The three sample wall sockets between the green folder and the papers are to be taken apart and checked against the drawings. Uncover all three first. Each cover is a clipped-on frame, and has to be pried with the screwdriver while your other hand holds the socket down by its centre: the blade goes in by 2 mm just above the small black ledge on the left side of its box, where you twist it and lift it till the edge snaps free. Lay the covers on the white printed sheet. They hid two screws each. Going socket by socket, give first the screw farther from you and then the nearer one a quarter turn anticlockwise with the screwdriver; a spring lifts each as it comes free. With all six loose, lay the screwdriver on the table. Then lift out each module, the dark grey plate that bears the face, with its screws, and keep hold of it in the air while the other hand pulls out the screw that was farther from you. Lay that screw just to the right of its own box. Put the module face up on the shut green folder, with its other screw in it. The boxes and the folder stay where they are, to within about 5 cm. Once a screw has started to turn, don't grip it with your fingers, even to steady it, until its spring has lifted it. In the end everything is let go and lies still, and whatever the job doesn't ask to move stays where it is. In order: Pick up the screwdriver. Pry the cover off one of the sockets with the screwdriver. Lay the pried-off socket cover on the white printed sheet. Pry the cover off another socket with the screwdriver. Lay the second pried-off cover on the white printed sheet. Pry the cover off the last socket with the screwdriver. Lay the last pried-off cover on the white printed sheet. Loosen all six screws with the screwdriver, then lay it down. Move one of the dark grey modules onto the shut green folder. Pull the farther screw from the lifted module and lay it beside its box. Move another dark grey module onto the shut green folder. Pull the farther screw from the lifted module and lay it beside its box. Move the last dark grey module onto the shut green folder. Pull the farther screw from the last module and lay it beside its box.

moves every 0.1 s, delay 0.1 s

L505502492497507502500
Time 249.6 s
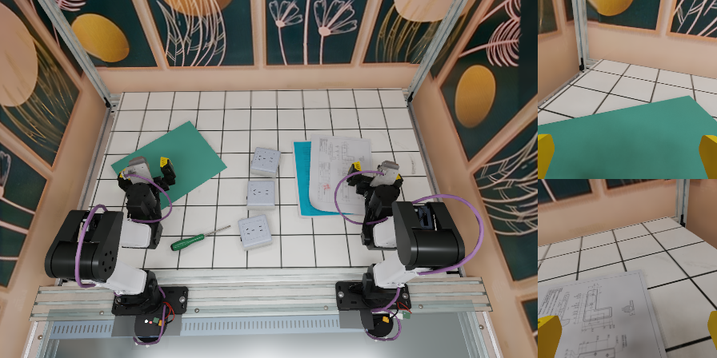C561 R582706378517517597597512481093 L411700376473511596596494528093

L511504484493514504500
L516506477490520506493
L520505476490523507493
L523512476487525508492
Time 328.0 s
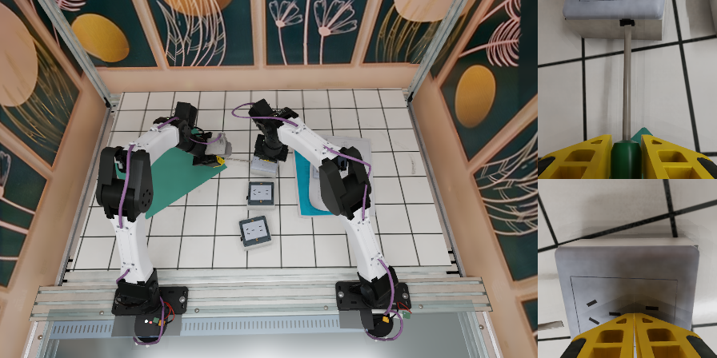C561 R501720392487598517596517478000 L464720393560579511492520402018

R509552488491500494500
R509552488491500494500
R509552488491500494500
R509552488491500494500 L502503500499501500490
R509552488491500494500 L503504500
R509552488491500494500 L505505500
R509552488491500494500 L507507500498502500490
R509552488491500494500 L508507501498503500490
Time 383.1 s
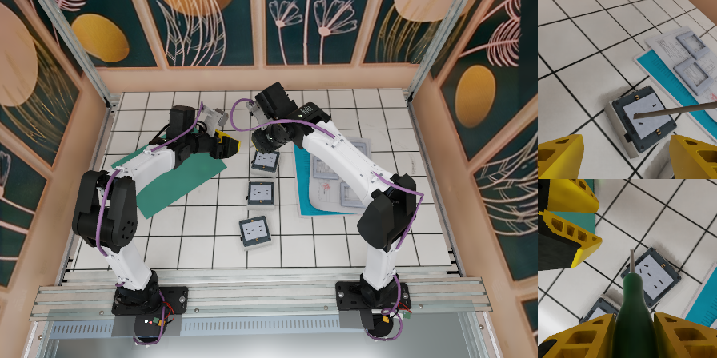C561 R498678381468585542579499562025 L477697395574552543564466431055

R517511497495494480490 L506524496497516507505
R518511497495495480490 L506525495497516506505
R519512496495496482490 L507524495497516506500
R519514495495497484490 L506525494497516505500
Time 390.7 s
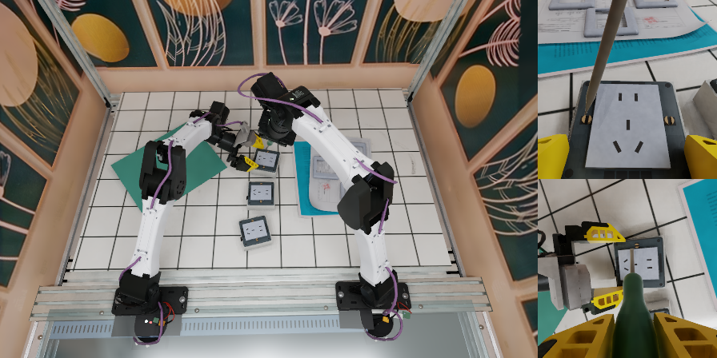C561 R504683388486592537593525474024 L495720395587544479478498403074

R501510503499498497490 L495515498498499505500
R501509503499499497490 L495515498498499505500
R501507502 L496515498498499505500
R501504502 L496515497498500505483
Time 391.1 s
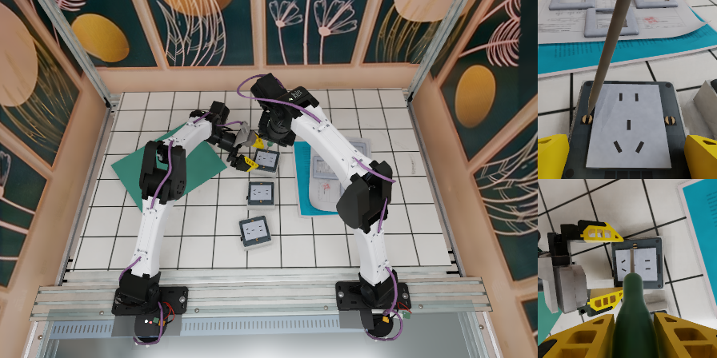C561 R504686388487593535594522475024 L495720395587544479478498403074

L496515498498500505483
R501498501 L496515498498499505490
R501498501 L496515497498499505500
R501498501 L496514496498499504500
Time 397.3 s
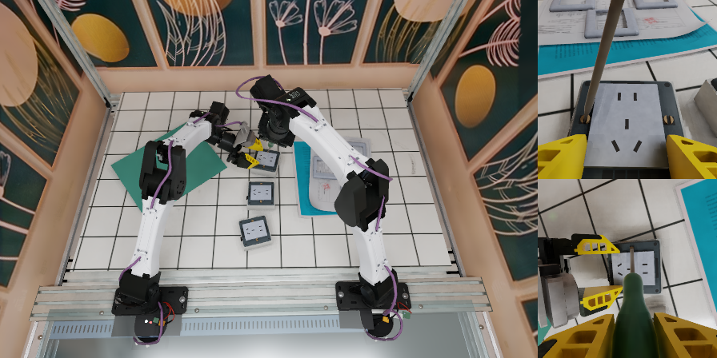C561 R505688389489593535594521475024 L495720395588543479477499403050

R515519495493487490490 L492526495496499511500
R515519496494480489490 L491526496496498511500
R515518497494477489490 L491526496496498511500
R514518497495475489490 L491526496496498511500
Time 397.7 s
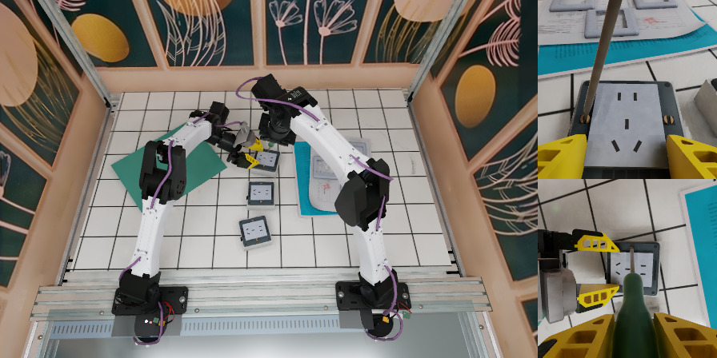C561 R505688390487593534597518486024 L495720395588543479477499403050

R513518498495473489490 L491526496496498511500
R513517498496473490490 L491526496496498511500
R512517498496472490490 L491526495496499511500
R511517498497472490490 L491526495496499511500
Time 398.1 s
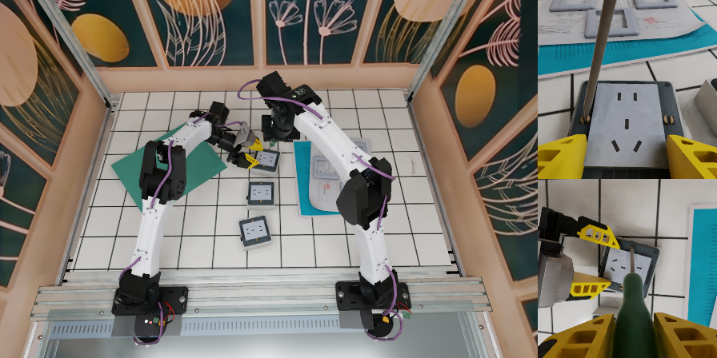C561 R506688390484593532599514510024 L495720395588543479477499403050

R511517497497472490490 L491526495496499511500
R510517497497472491490 L491526495496499511500
R509517497497472491490 L491526495496499511500
R509517496497472492490 L492526495496499511500
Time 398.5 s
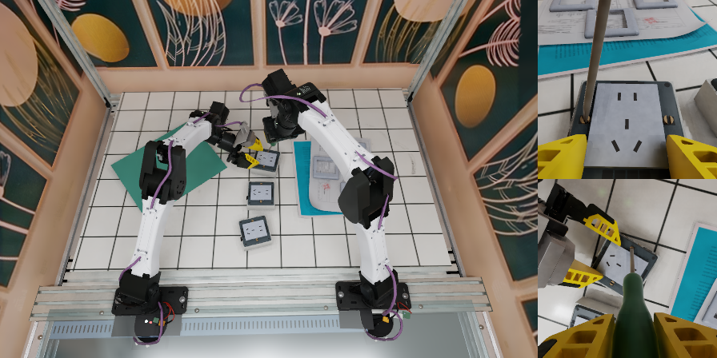C561 R507688391480593529593509535024 L495720395588543479477499403050

R508517496498471492490 L492526495496499511500
R507517495498471492490 L491526495496498511500
R507517495498471493490 L491526496496498511500
R506517494498471493490 L491526496496498511500
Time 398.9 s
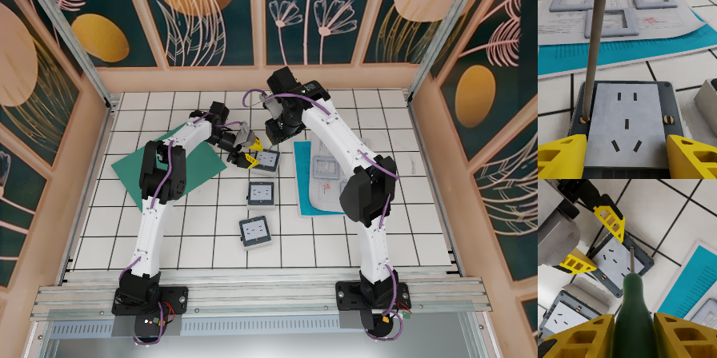C561 R509688391477593527581504558024 L495720395588543479477499403050

R506517493498471494490 L491526496496498511500
R506518492498470494490 L491526496496498511500
R506518492498470494490 L491526496496498511500
R504518490498470493490 L491526495496499511500
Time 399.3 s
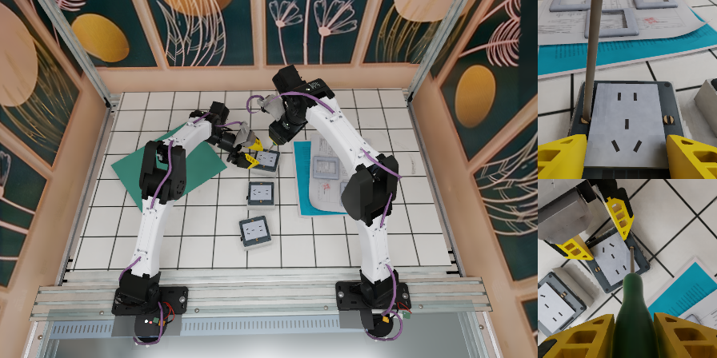C561 R510688392473593524564499577024 L495720395588543479477499403050

R503518487498470492490 L491526495496499511500
R501519485499469491490 L491526495496499511500
R501519484499469491490 L491526495496499511500
R502520483498469490490 L492526495496499511500
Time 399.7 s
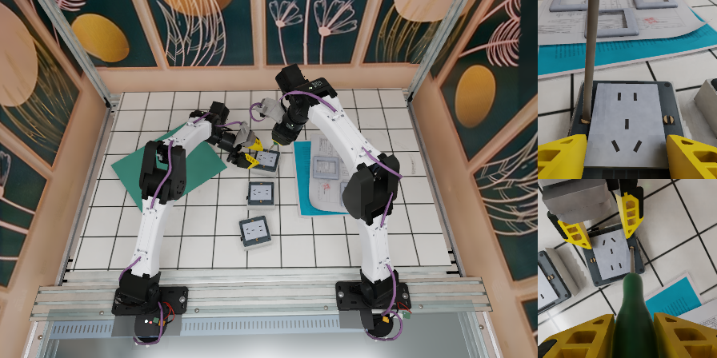C561 R511688392471593523539490591024 L495720395588543479477499403050

R503521481497470490490 L492526495496499511500
R503521482495477492490 L491526495496498511500
R503520482493485493490 L491526496496498511500
R504514490494499497490 L491526496496498511500
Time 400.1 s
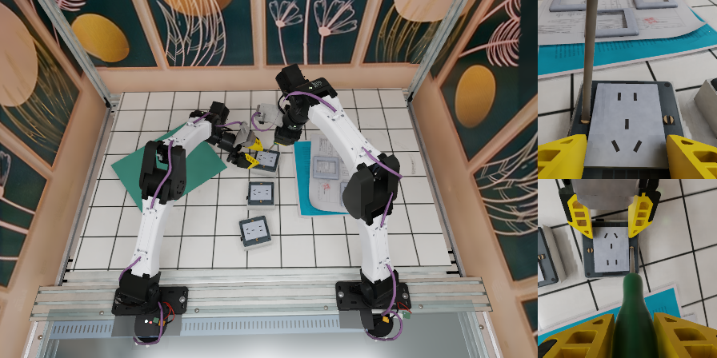C561 R511688392471593523519482597024 L495720395588543479477499403050

R504507499495510500490 L491526496496498511500
R503500500497510502490 L491526496496498511500
R500494500499508503490 L491526496496498510500
R501489498501505503490 L491526495496499511500
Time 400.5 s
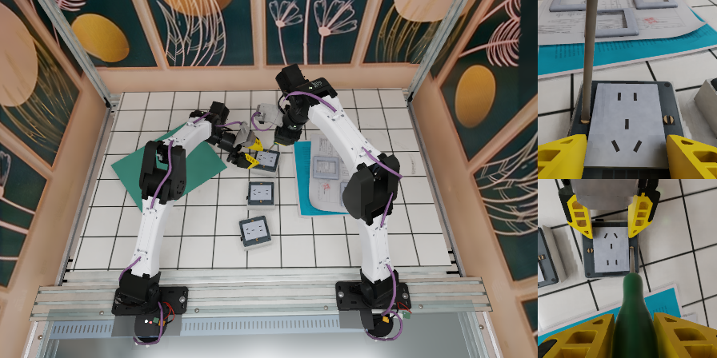C561 R511688392471593523523484596024 L495720395588543479477499403050

R501484497503503503490 L492526495496499511500
R501480497504502503490 L492526495496499510500
R502475496505502503490 L491526496496498511500
R502475496505502503490 L491526496496498511500
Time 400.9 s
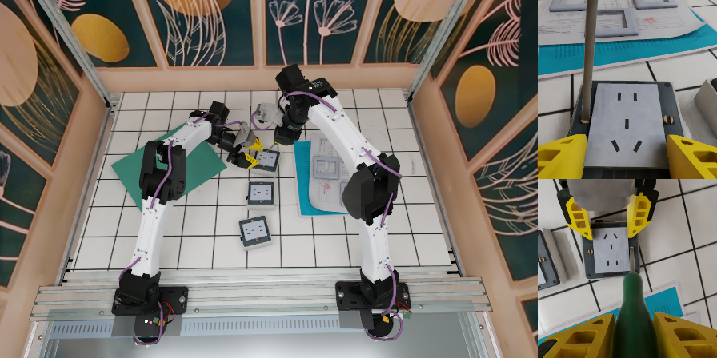C561 R511688392471593523525484596024 L495720395588543479477499403050

R502476496505502503490 L492526495496499511500
R502476496505501503490 L492526495496499511500
R502476496505501503490 L491526496496498511500
R502476496505501503490 L491526496496498510500
R502476496505501503490 L491526496496498511500
R501476496505501503490 L491526495496499511500
R501479496504501503490 L492526495496499511500
R500488497502501502490 L491526495496498510500
R499498499 L491526495496498511500
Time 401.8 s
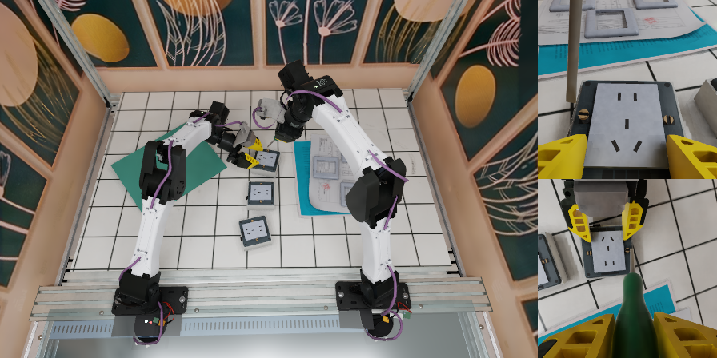C561 R512681391469591528527480594024 L495720395588543479477499403050

R499505500 L491526496496498511500
R499506500 L492526495496499511500
R499506501 L492526495496499511500
R499506501 L491526495496498511500
R499505501 L491526496496498511500
R499505501 L491526496496498511500
R499505501 L491526496496498511500
R499505501 L491526496496498511500
R499505501 L491526496496498511500
R499504501 L491526495496499511500
R500504501 L491526495496499511500
R500504501 L491526495496498511500
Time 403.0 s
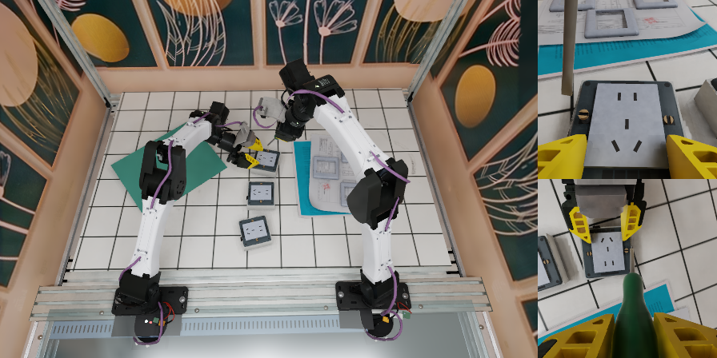C561 R512681391469591528527480594024 L495720395588543479477499403050

L491526495496498511500
L491526495496499511500
L491526495496499511500
R500499500493520507490 L492526495496499511500
R500499500486541513490 L492526495496499511500
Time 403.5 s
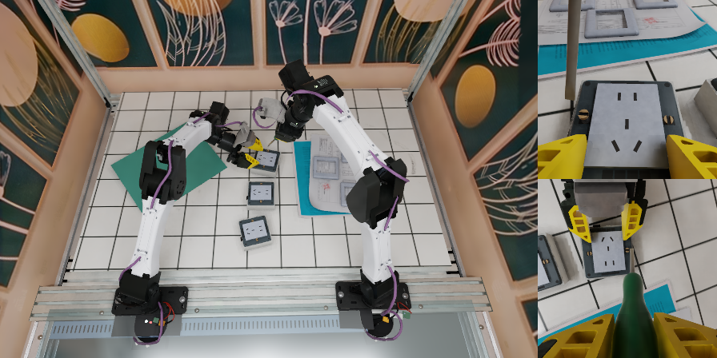C561 R512682391469591527529481594024 L495720395588543479477499403050

R500499500480558519490 L491526496496498511500
R500499500477567522490 L491526496496498511500
R500499500475571523490 L491526496496498511500
R500499500474573524490 L491526496496498511500
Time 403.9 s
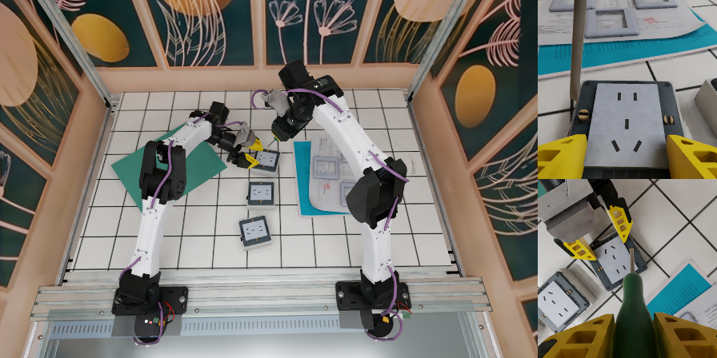C561 R511682391469591527572504569024 L495720395588543479477499403050

R500499500474574524490 L491526496496498511500
R500499500474575525490 L491526496496498511500
R498497487483557514490 L491526495496499511500
R496496476491538504490 L491526495496498511500
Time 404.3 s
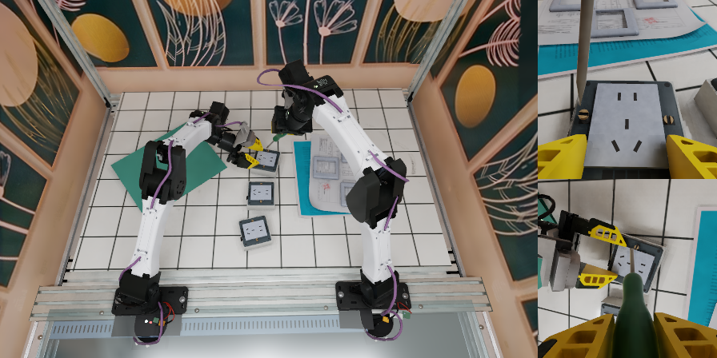C561 R511683391470591527594533495024 L495720395588543479477499403050

R497494470497522496490 L491526495496499511500
R496484468502513494490 L492526495496499511500
R502477476505509495490 L491526495496498511500
R506481480504507495490 L491526495496498511500
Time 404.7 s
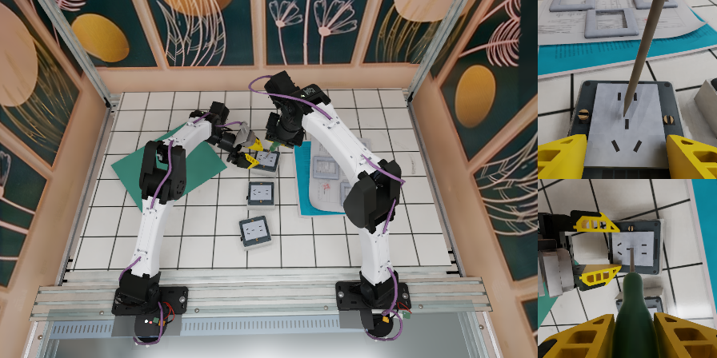C561 R507686385478594526594528479024 L495720395588543479477499403050

R508486482503506495490 L491526496496498511500
R507489481502504495490 L491526496496498511500
R505489480503503495490 L491526496496499511500
R506486483503502496490 L491526496496498511500
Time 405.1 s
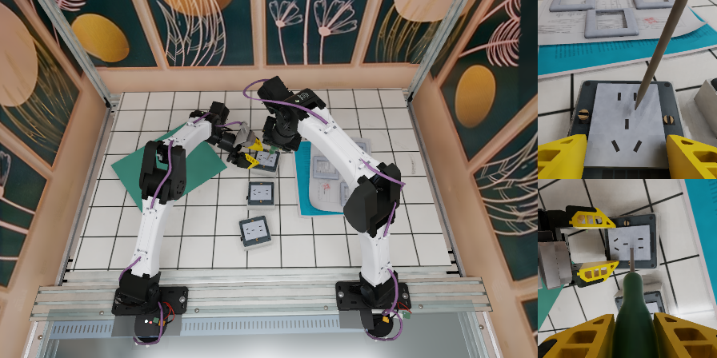C561 R506686381483595528594524475024 L495720395588543479477499403050

R506486486503502497490 L491526495496499511500
R505487489503501498490 L492526495496499511500
R504490489503501499490 L492526495496499511500
R504489489503500499490 L491526496496498511500
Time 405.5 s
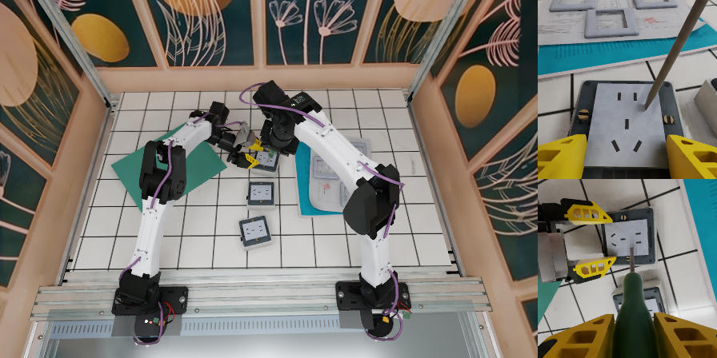C561 R505686380485595529594523474024 L495720395588543479477499403050

R504489490 L491526496496498511500
R504489491 L491526496496498511500
R504489492 L491526496496498511500
R504489492 L491526496496498511500
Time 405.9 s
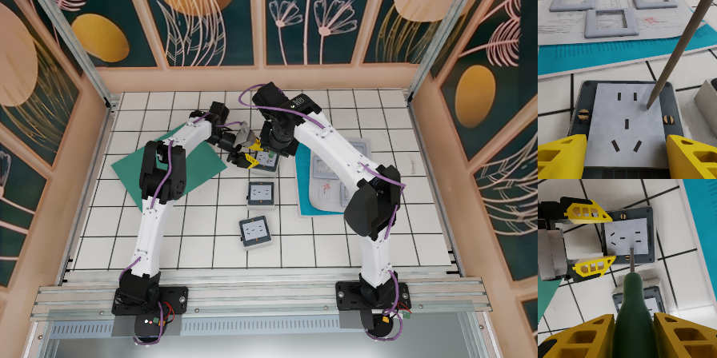C561 R505687379485594529594523474024 L495720395588543479477499403050

R504489493 L491526495496498511500
R504490496 L492526495496499511500
R504493498 L491526495496499511500
R503498498 L491526496496498511500
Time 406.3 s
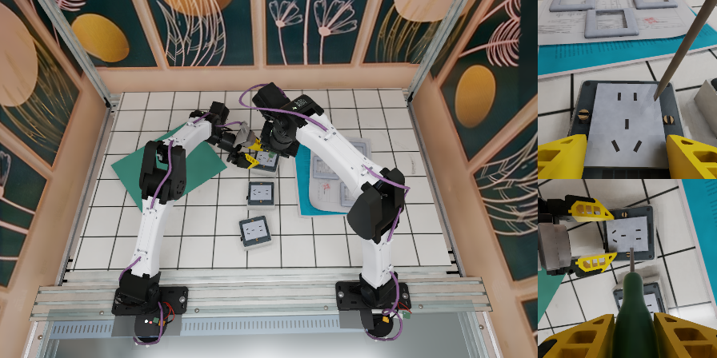C561 R506684378485594532594524475024 L495720395588543479477499403050

R502502499 L491526496496498511500
R501502499 L491526495496498511500
L491526495496499511500
L491526496496498511500
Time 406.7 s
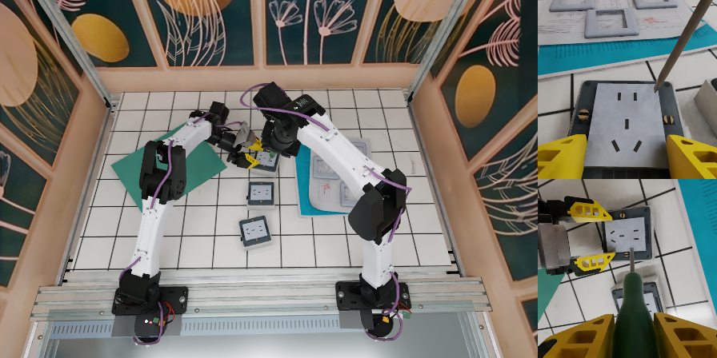C561 R506683377486594531594523475024 L495720395588543479477499403050

L491526495496498511500
L492526495496499511500
R496502500 L491526495496499511500
R493503499499499500490 L491526496496498511500
R491503498 L491526496496498511500
R491503499 L492526495496499511500
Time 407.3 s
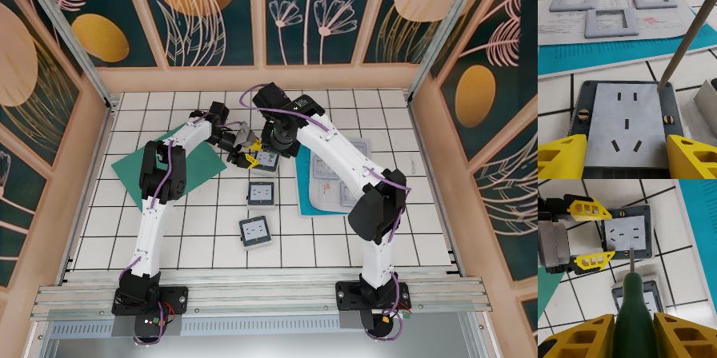C561 R506683377486594531594523475024 L495720395588543479477499403050

R490504501499499499490 L491526495496499511500
R490505503499498499490 L491526496496498511500
R491505504 L491526496496498511500
R492509504 L491526495496499511500
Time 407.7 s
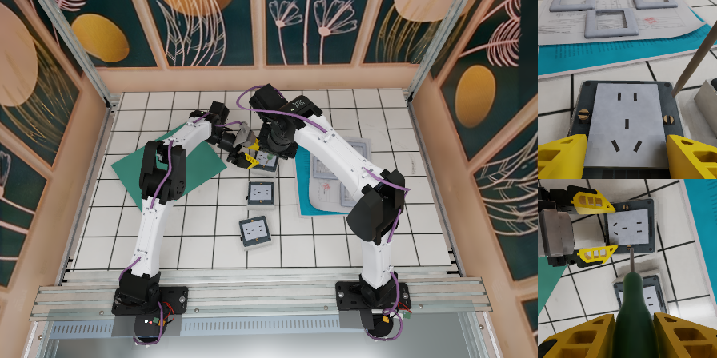C561 R504683375485594531594522476024 L495720395588543479477499403050

R493510505 L491526495496498511500
R493510505 L491526496496498511500
R494510505 L491526495496499511500
R494510505 L491526495496499511500
R494510505 L492526495496499511500
R494510505 L492526495496499511500
R495508505 L491526496496498511500
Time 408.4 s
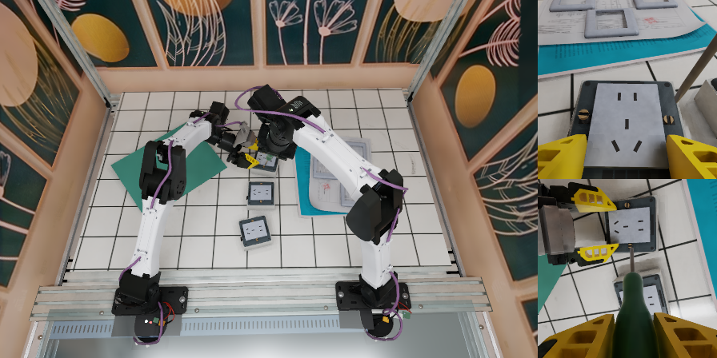C561 R504684375486594530595522476024 L495720395588543479477499403050

R496502504 L491526496496498510500
R497496503 L491526496496498511500
R498495503 L491526495496499511500
R499497502 L492526495496499511500
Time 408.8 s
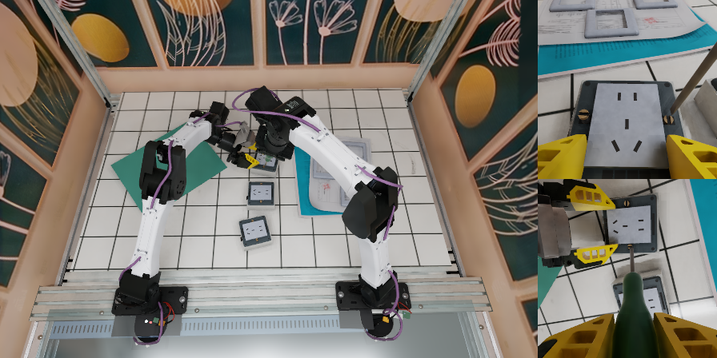C561 R503686376487595529595521476024 L495720395588543479477499403050

L491526496496498511500
L491526496496498511500
R499501501 L491526496496498511500
R498502501 L492526495496499511500
R498502501 L492526495496499511500
R498502501 L491526496496498511500
R498502501 L491526496496498511500
R498502501 L491526496496498511500
R498502501 L491526496496498511500
R499503500 L491526496496498511500
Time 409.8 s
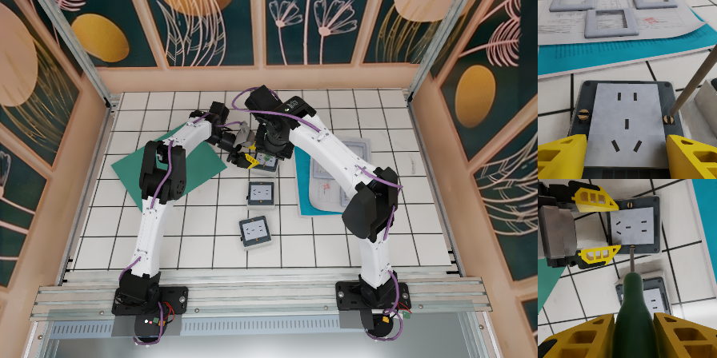C561 R502685376486594530595522477024 L495720395588543479477499403050

R500503500 L491526496496498511500
R500503500 L491526495496499510500
R501503499 L491526496496499511500
R501503499 L492526495496499511500
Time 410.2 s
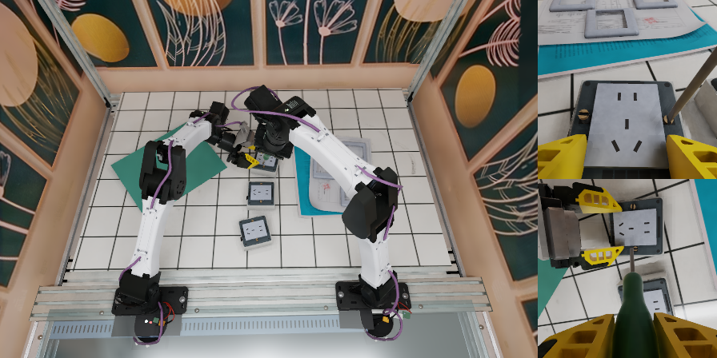C561 R502685377485594530595522477024 L495720395588543479477499403050

R501503499 L492526495496499511500
R501503499 L491526495496498511500
R501503499 L491526496496498511500
R501503499 L491526496496498511500
R501502499 L491526495496499511500
L491526496496498511500
L491526495496498511500
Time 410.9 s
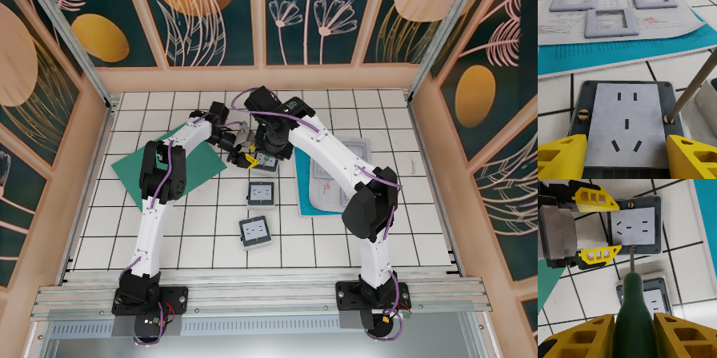C561 R502686376486595530595521477024 L495720395588543479477499403050

L492526495496499511500
L491526495496499511500
R500501500499500499490 L491526496496498511500
R500502500 L491526496496498511500
R500502501 L491526496496499511500
R500501500 L491526495496499511500
R500500500 L491526495496498511500
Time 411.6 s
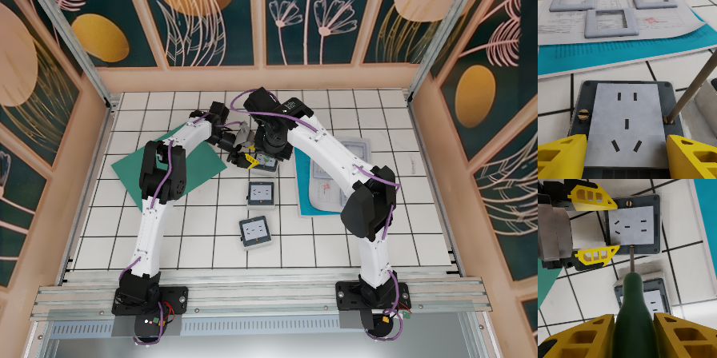C561 R502687377487595529595520477024 L495720395588543479477499403050

R500501500499500499490 L492526495496499511500
R500503500 L492526495496499511500
R499505501 L491526496496498511500
R499505501 L491526496496498511500
R499505501 L491526496496498511500
R500504501 L491526496496498511500
R500504501 L491526496496498511500
R500504501 L491526495496498511500
R500504501 L491526495496499510500
R500504500 L491526495496498511500
R500504500 L491526495496499511500
R510512495495501494490 L492526495496499511500
R520520490492502489490 L491526495496498511500
R519519492493495488490 L491526496496498511500
R518518494494487488490 L491526496496498511500
R517517496495480487490 L491526495496499511500
R516517496495476487490 L492526495496499511500
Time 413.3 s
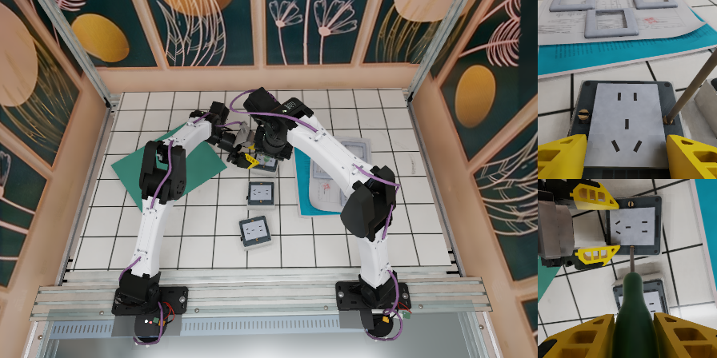C561 R502687377487595529597519482024 L495720395588543479477499403050

R515516497495474488490 L491526496496498511500
R515516498495474489490 L491526496496498511500
R514515500495473490490 L491526496496498511500
R513515500495473491490 L492526495496499511500
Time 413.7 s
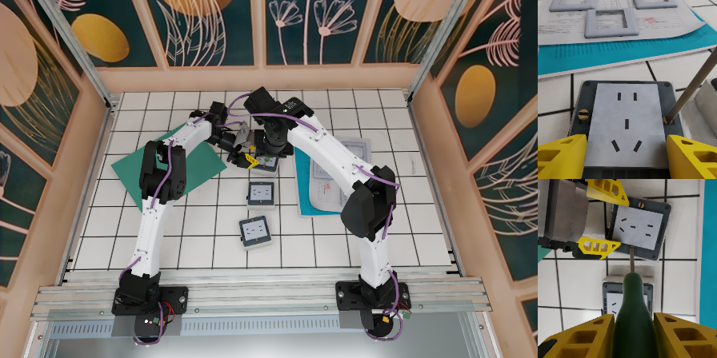C561 R502688377486595528599513506024 L495720395588543479477499403050

R512515500496472491490 L492526495496499511500
R511514500496472492490 L491526496496498511500
R510514500497472492490 L491526496496498510500
R509514500497472493490 L491526496496498511500
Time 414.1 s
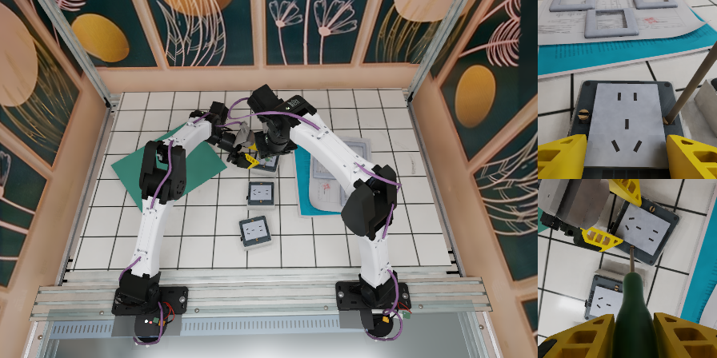C561 R503688377484595526595507531024 L495720395588543479477499403050

R509514500497472493490 L491526495496499511500
R509514499497471493490 L492526495496499511500
R508514498497471493490 L491526496496498511500
R508514498497470494490 L491526496496498511500
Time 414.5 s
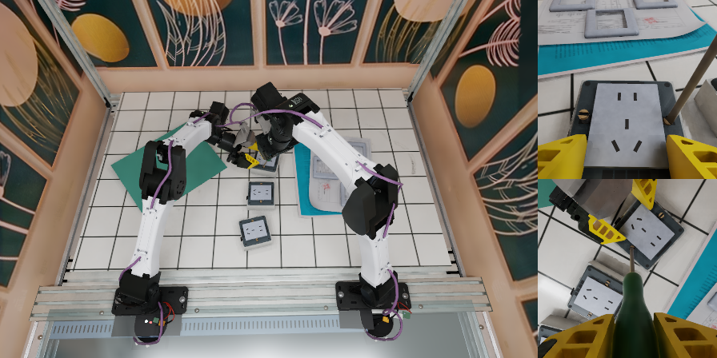C561 R504688377481595524585503553024 L495720395588543479477499403050

R507514497497469494490 L491526496496498511500
R507515497498469494490 L491526495496499511500
R506515496498469494490 L492526495496499511500
R506515495497470495490 L491526496496498511500
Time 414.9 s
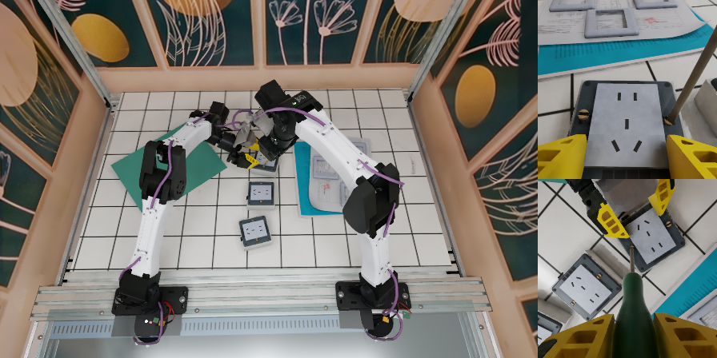C561 R505688378479595522568498573024 L495720395588543479477499403050

R505515494497470494490 L491526496496498511500
R504516492497469494490 L491526496496498511500
R504516490498469493490 L492526495496499511500
R504516488498469493490 L492526495496499511500
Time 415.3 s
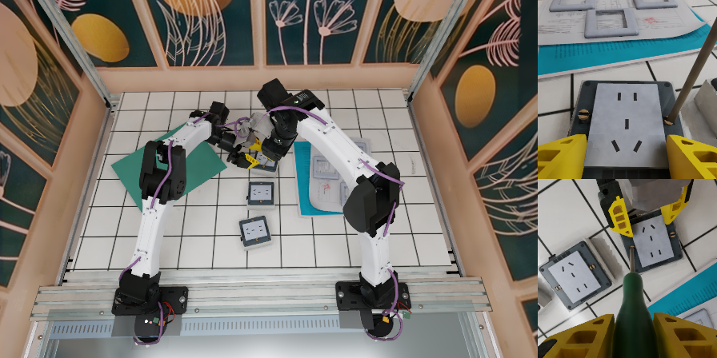C561 R505688378478595520544491590024 L495720395588543479477499403050

R505517487497470493490 L491526496496498511500
R505518486497470493490 L491526496496498511500
R505518486495477494490 L491526496496498511500
R505518487494484495490 L491526496496498511500
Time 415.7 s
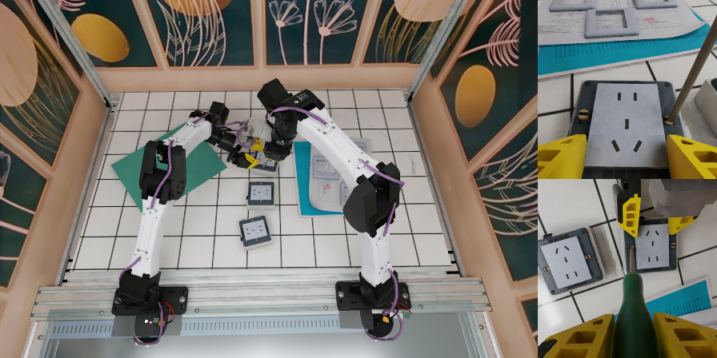C561 R505688378478595520523485596024 L495720395588543479477499403050

R505512493494498499490 L491526496496498510500
R505506500495509502490 L491526496496498510500
R503500501497509503490 L492526495496499511500
R502494501499507505490 L492526495496499511500
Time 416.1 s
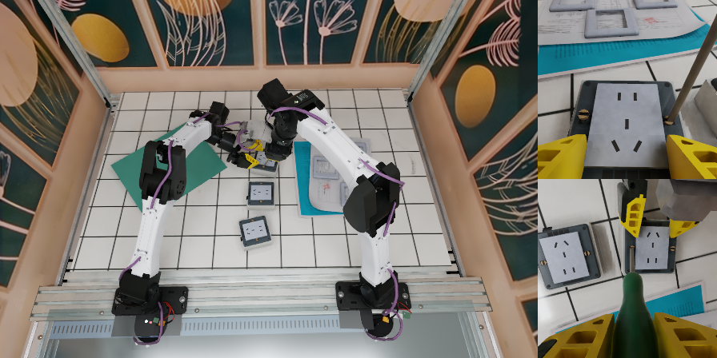C561 R505688378478595520520484597024 L495720395588543479477499403050

R502489500500504505490 L492526495496499511500
R502484499502503506490 L491526496496498511500
R503480498503502506490 L491526496496498511500
R503476497504502507490 L491526496496498511500
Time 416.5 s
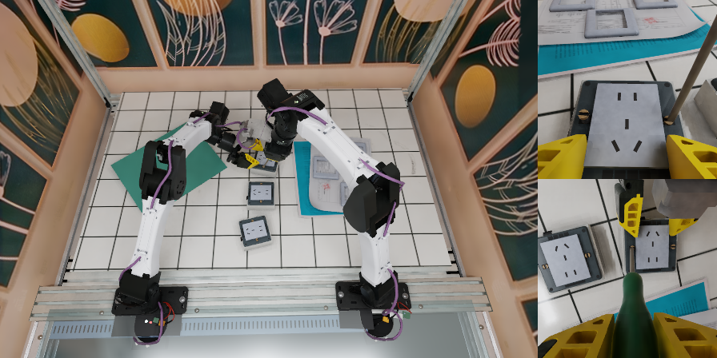C561 R505688378478595520522485596024 L495720395588543479477499403050

R503476497504502507490 L491526496496498510500
R503476497504501507490 L491526496496498510500
R503476497504501506490 L492526495496499511500
R503476497504501506490 L492526495496499511500
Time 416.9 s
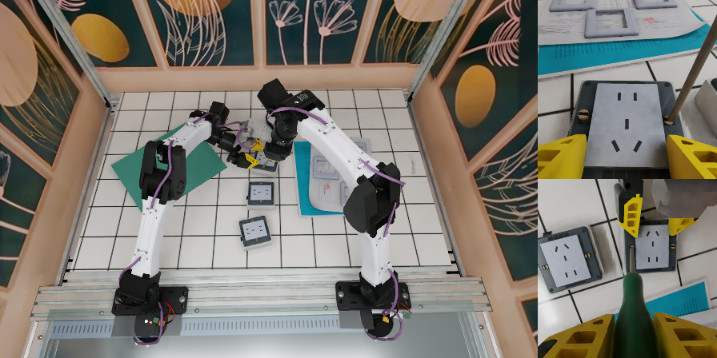C561 R505688378478595520523485596024 L495720395588543479477499403050

R503476497504501506490 L492526495496499511500
R503476497504501506490 L491526496496498511500
R503477498504501506490 L491526496496498511500
R503480498503501505490 L491526496496498511500
R500487499502500504490 L491526496496498511500
R498496499 L491526496496498510500
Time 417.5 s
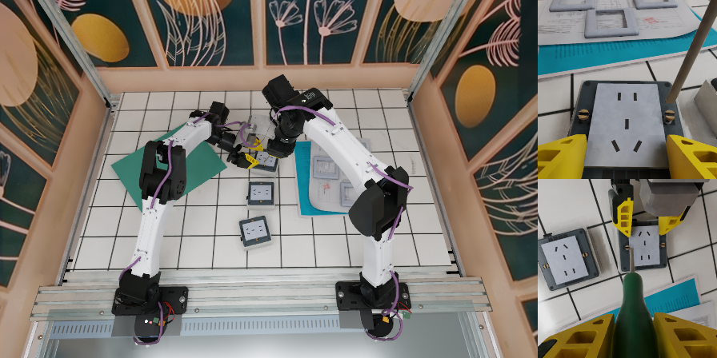C561 R507682378475594525525482595024 L495720395588543479477499403050

R497502499 L491526496496498511500
R497503500 L492526495496499511500
R498503500 L492526495496499511500
R499503500 L491526496496498510500
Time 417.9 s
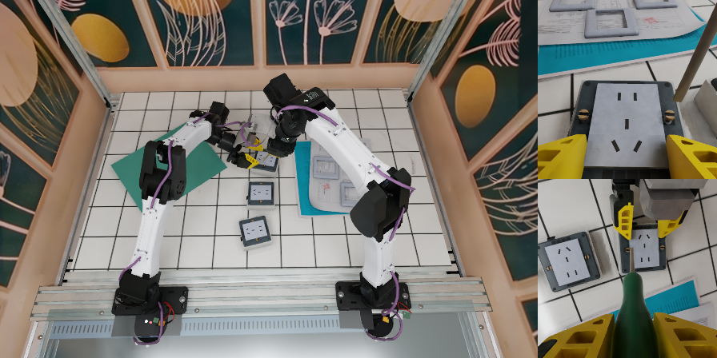C561 R506681378473593524525482595024 L495720395588543479477499403050

R499503500 L491526496496498511500
R500503500 L491526496496498511500
R500502500 L492526495496499511500
R500502500 L491526496496498511500
L491526496496498510500
L491526495496498511500
R500501500493522505490 L492526495496499511500
R500501500486544511490 L492526495496499511500
R500501500481562517490 L491526495496498511500
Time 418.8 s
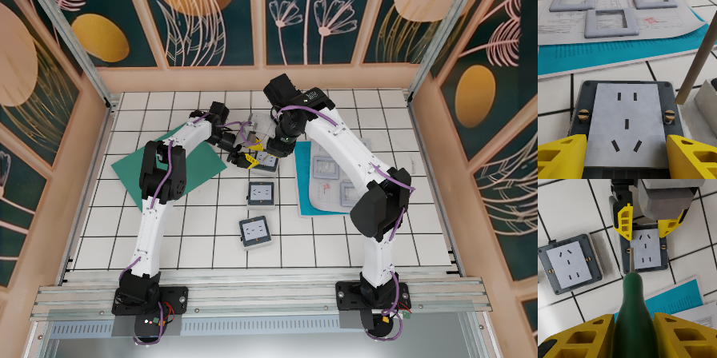C561 R506681378473593524534486593024 L495720395588543479477499403050

R500501500478571519490 L491526496496498511500
R500501501477575520490 L491526496496498511500
R500501501476578521490 L491526495496498510500
R496501486482560514490 L491526496496498510500
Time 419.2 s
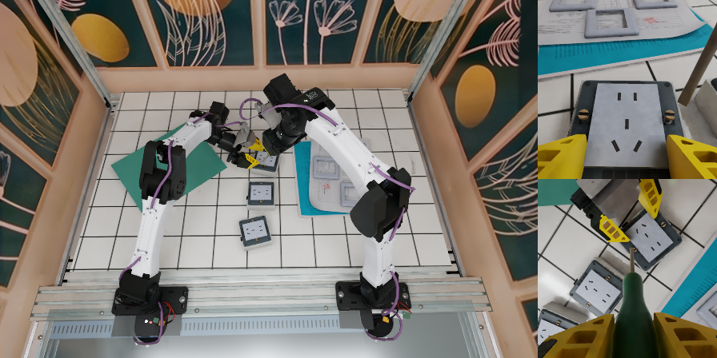C561 R506681377473593524584511554024 L495720395588543479477499403050

R493500472488542507490 L492526495496499511500
R492499463494527500490 L492526495496499511500
R490490460499518498490 L492526495496499511500
R495485466502514497490 L491526496496498511500
